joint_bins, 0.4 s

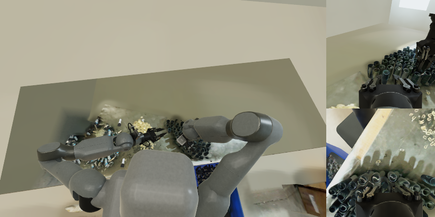R joints 73 69 -132 124 36 -7 -31, 321 -164 49, 0 0 -100, 65 76 0, 21. L joints 19 -31 51 -123 -63 14 -13, 380 -29 74, 48 -75 -46, -78 -60 16, 32. Camera 31 -38 1190, 42 3 -91, 10 -99 2

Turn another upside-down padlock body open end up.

152 123 130 132 135 138 111 0 129 129 127 129 124 124 130 131
